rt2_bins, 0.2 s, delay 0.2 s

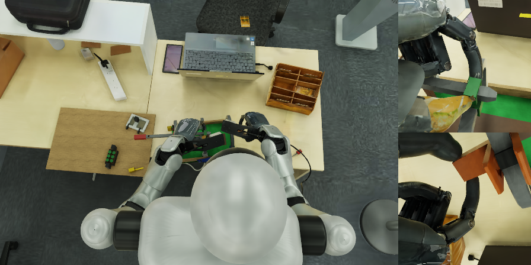R 408 -109 136, -4 35 -93, 99 10 0, 21, tips 28 113 123, 18 141 135, 2 107 74, -19 110 78, -39 109 74. L 377 36 169, 4 -44 -90, -100 -7 -1, 20, tips 55 -115 112, 57 -142 128, 28 -105 67, 7 -114 72, -12 -119 68. Camera -21 46 1323, 33 1 -94, 3 -100 0

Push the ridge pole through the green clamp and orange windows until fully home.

0 128 128 128 128 128 128 255 128 128 128 128 128 128 128 128 128 128 128 128 128 128 128 128 128 128 129 127 129 255 128 128 128 128 128 128 128 128 128 128 128 128 128 128 128
